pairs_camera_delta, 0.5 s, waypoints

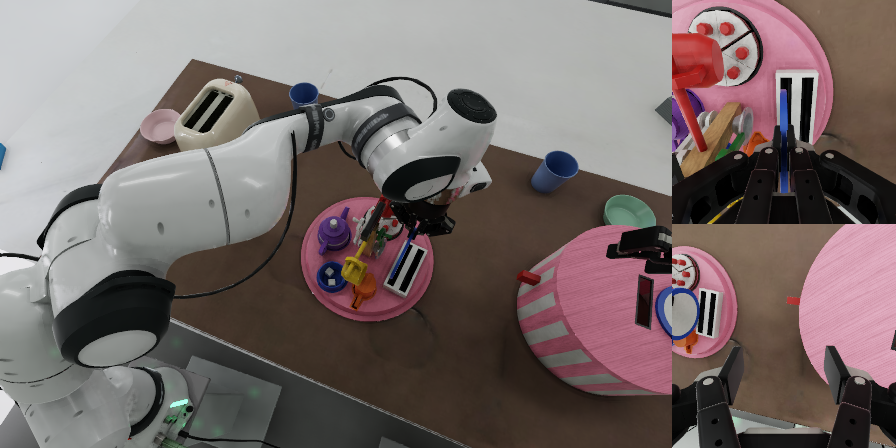R 438 52 538, -15 14 98, 93 36 9, 64. L 163 19 767, -4 50 86, 88 43 -21, 7. Camera 859, -1 -43 -90

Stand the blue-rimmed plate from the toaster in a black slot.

R: position x=+0 y=+0 z=+0 rotation rx=-0.1 ry=+0.2 rz=-0.1 grip=-1 | L: position x=+3 y=-2 z=+1 rotation rx=+0.3 ry=+0.0 rz=-0.1 grip=-7
